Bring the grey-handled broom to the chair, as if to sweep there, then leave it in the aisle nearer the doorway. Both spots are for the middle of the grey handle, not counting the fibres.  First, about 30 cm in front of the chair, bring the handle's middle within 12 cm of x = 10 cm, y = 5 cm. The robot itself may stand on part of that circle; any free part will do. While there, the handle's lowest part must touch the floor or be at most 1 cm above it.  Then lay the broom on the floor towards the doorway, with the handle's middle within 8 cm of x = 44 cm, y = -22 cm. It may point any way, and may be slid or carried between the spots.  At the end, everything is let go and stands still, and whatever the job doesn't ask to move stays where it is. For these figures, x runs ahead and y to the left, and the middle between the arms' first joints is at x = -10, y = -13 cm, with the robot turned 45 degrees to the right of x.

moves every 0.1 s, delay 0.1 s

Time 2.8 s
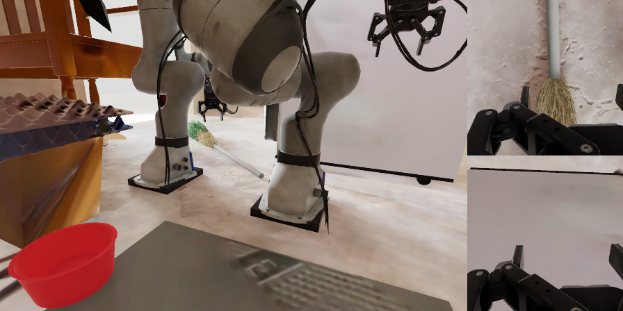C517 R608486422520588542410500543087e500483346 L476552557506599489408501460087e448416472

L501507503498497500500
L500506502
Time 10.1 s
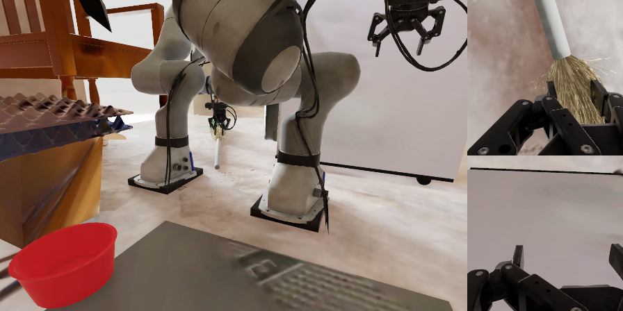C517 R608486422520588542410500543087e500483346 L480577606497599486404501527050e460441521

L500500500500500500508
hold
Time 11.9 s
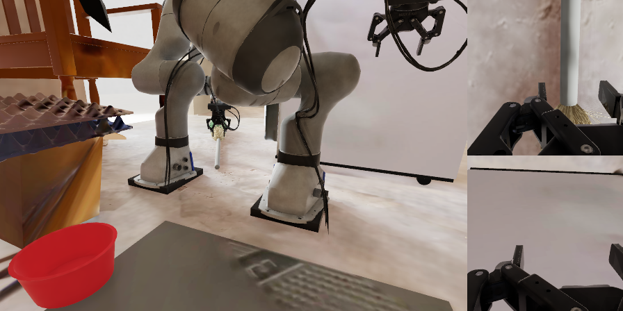C517 R608486422520588542410500543087e500483346 L480578591500599485400499496058e460435514

L501510499
L501506499
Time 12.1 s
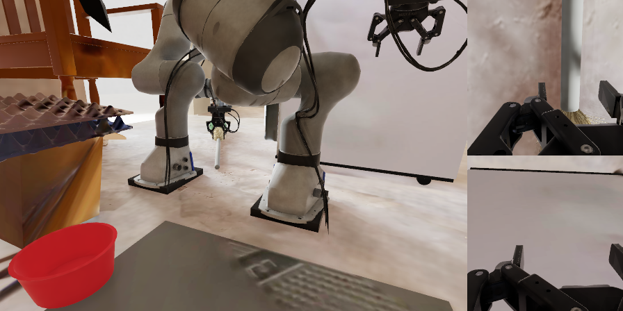C517 R608486422520588542410500543087e500483346 L480581591500599485400499496058e460436515

L501507498
L501508498
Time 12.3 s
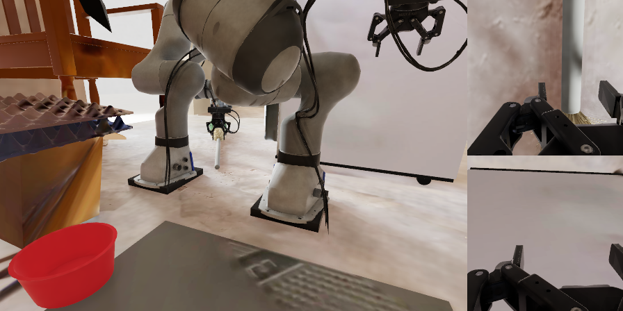C517 R608486422520588542410500543087e500483346 L480582591500599485400499496058e460437516

L501507498
L501504499
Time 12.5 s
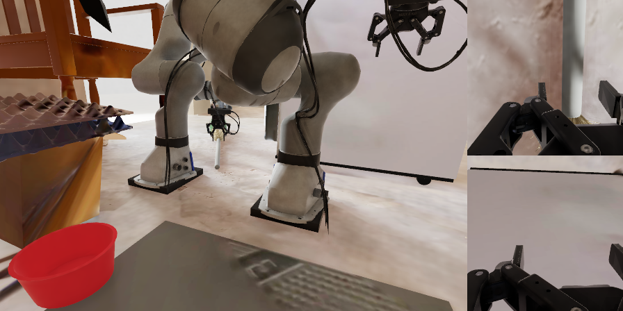C517 R608486422520588542410500543087e500483346 L480583591500599485400499496058e461437516

L501502499
hold
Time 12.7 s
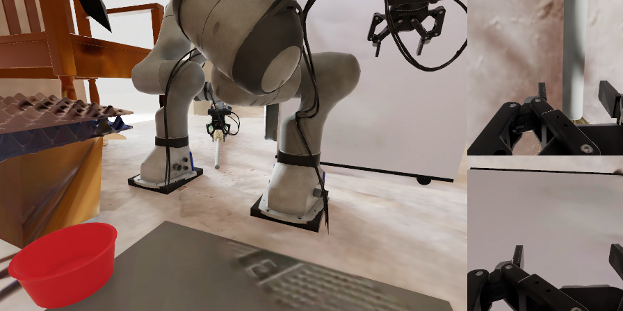C517 R608486422520588542410500543087e500483346 L480584591500599485400499496058e461437517

hold
hold
L501500499500501499460
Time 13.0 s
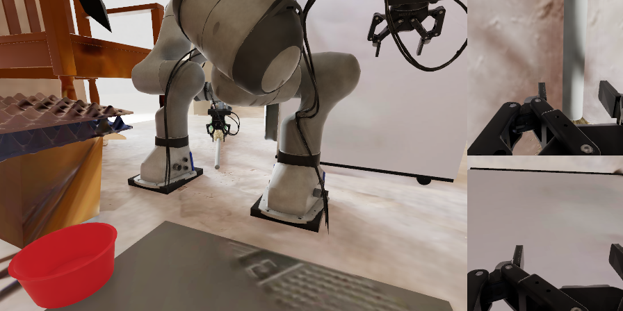C517 R608486422520588542410500543087e500483346 L480584590500599485400499496058e461437517

L501500500500501499460
L500499500500500499460
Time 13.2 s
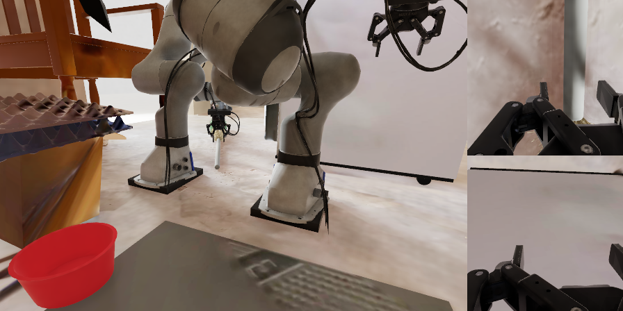C517 R608486422520588542410500543087e500483346 L480584590500599485400500497045e461437517

L500499500500500500460
L500499500500500500465
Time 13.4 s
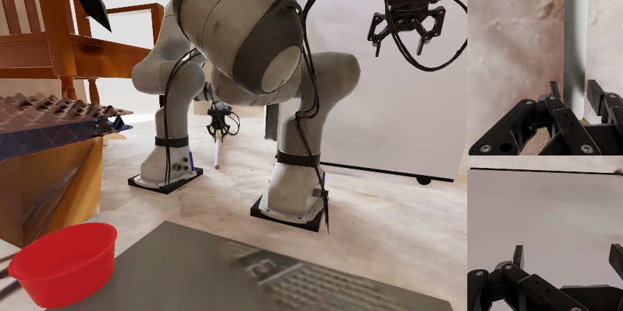C517 R608486422520588542410500543087e500483346 L480584590501599485400500496025e461437517

L501499500500500500475
L500499500500500500479
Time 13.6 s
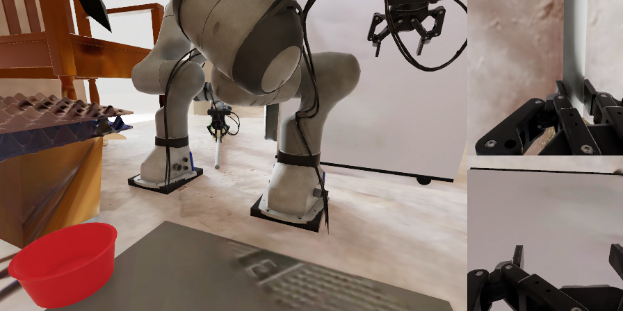C517 R608486422520588542410500543087e500483346 L480584590501599485400500496022e460437517

L500499500500500500479
L500499500500500500479
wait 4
L501494505500502500490
L501490511500504500490
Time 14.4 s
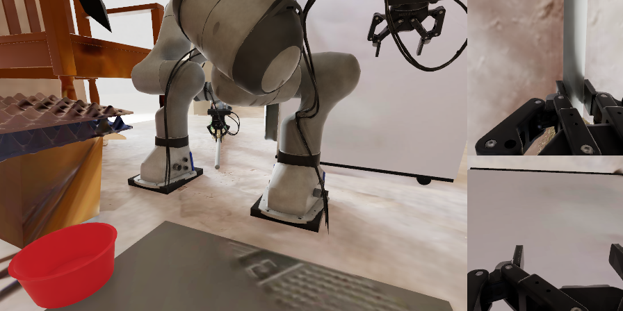C517 R608486422520588542410500543087e500483346 L480583591501599486400500497022e460437516

L501484521500509500490
L500483526500512500490
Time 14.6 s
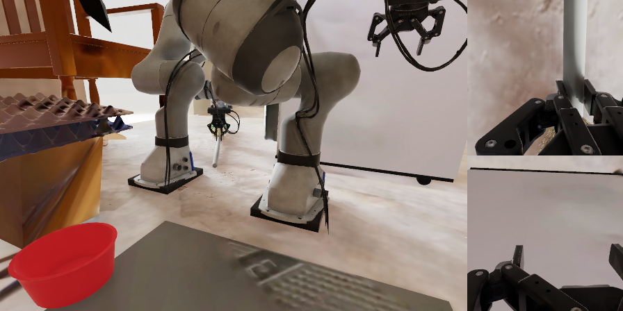C517 R608486422520588542410500543087e500483346 L480580595500599486400500503022e460437517

L499487529499514500490
L498493528499516500490
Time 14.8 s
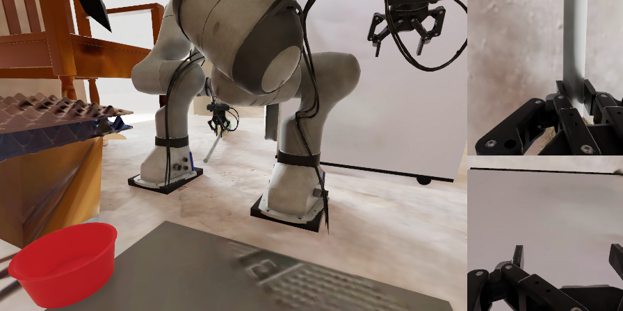C517 R608486422520588542410500543087e500483346 L480577601499599486401500513022e460439518

L495498519499518500490
L492500510500518500490
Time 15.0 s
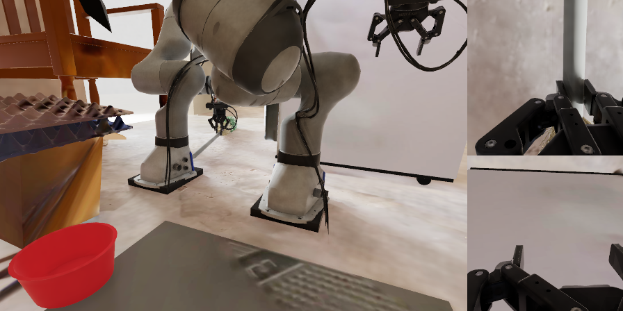C517 R608486422520588542410500543087e500483346 L479576606497599486403500526022e460440520

L485500488500516500490
L480500472500514500490
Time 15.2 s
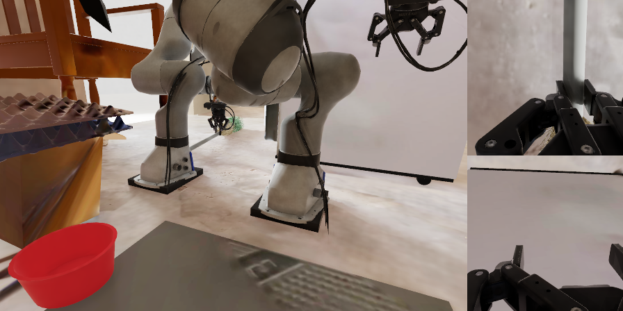C517 R608486422520588542410500543087e500483346 L477576605495599487407500537022e458440519

L478500455500510500490
L479499451500507500490
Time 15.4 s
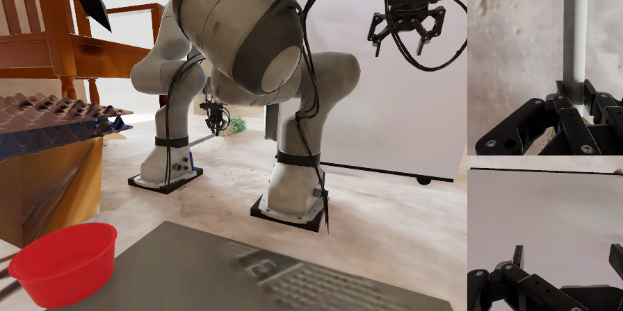C517 R608486422520588542410500543087e500483346 L472577596494599487411501545022e457436516

L480499451500505500490
L479500451501503500490
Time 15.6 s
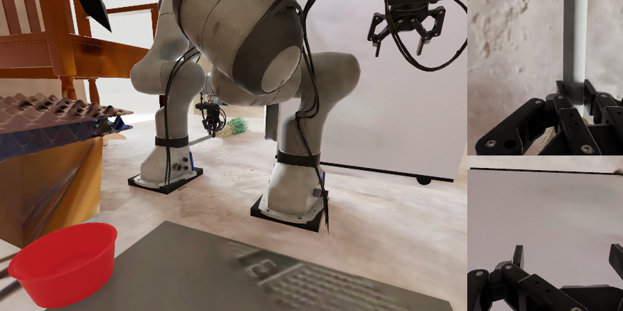C517 R608486422520588542410500543087e500483346 L468577586494599487412501548022e455431510

L479500451
L480500450
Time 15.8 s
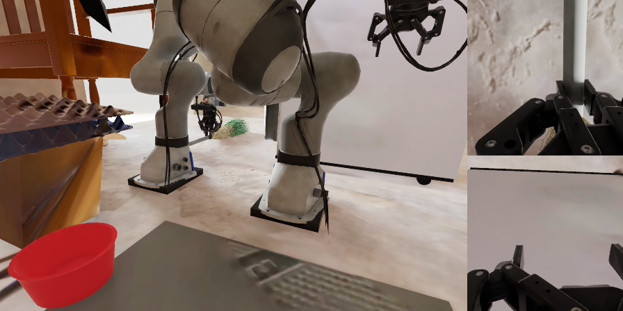C517 R608486422520588542410500543087e500483346 L464577576493599487413500549022e453427504

L480500451
L480501452500501500490
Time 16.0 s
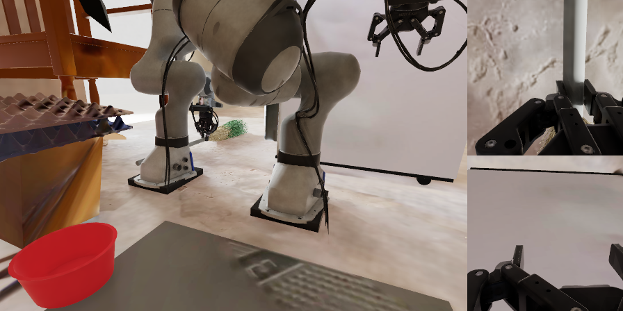C517 R608486422520588542410500543087e500483346 L460577566493599487413500549022e451424498

L479506452
L479509452
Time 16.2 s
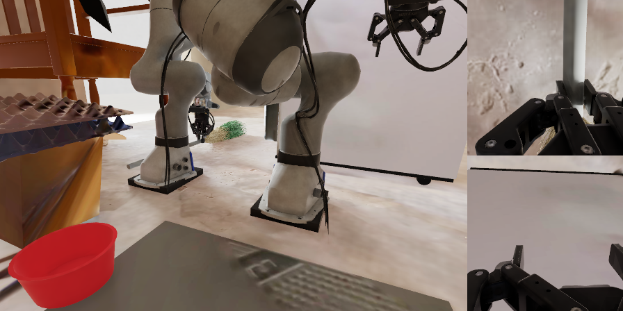C517 R608486422520588542410500543087e500483346 L456578556493599487413501549022e450422494

L481511456
L482510460
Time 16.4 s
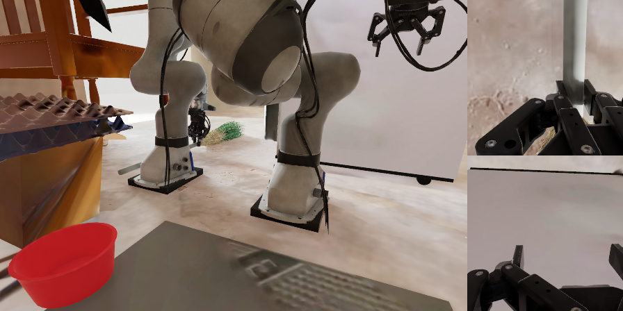C517 R608486422520588542410500543087e500483346 L452580547493599487413501549022e448420490

L486507469
L487506473
